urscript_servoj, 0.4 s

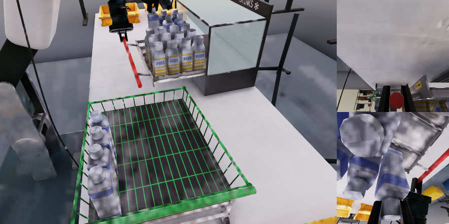R joints -102 -18 55 -66 -85 84 44, 352 138 281, -14 31 -94, -90 -43 -1, 25. L joints -1 56 -5 -124 77 67 -26, 204 201 130, 3 -57 -82, 100 6 0, 15. Camera 195 -957 575, 15 76 -63, 98 -21 -3
servoj([-1.7787, -0.3086, 0.9671, -1.1554, -1.4898, 1.4708, 0.7625]) # right
rq_move(121) # right
servoj([-0.0105, 0.9755, -0.0879, -2.1657, 1.3408, 1.1670, -0.4529]) # left
rq_move(176) # left

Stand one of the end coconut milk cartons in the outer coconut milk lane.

servoj([-1.7482, -0.2935, 0.9914, -1.1354, -1.4673, 1.4406, 0.7422]) # right
rq_move(255) # right
rq_move(255) # left
